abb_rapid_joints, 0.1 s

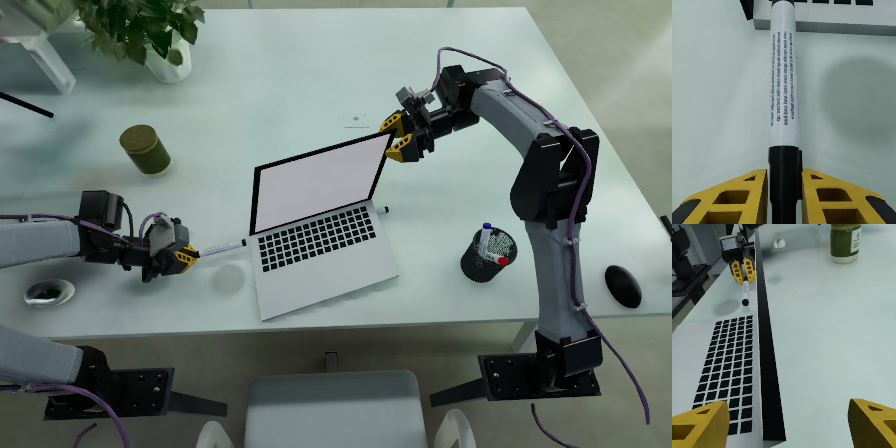R joints 12 143 131 -72 -73 -74, 451 -139 167, -18 94 -29, 98 14 -16, 56. L joints 2 92 35 -20 46 71, 260 291 34, 19 -72 -67, -96 -27 2, 12. Camera -71 -2 720, 50 -3 -86, -4 -100 1
T_ROB_R: MoveAbsJ [12.2,143.3,131.0,-71.8,-73.2,-74.4], vmax, fine, tool0;
T_ROB_R: g_MoveTo 55.8;
T_ROB_L: MoveAbsJ [2.4,91.8,35.1,-20.2,46.4,70.8], vmax, fine, tool0;
T_ROB_L: g_MoveTo 11.9;

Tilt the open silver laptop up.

T_ROB_R: MoveAbsJ [13.4,145.7,132.5,-76.0,-75.9,-75.0], vmax, fine, tool0;
T_ROB_R: g_MoveTo 55.5;
T_ROB_L: MoveAbsJ [2.4,91.8,35.1,-20.3,46.4,70.8], vmax, fine, tool0;
T_ROB_L: g_MoveTo 0.0;
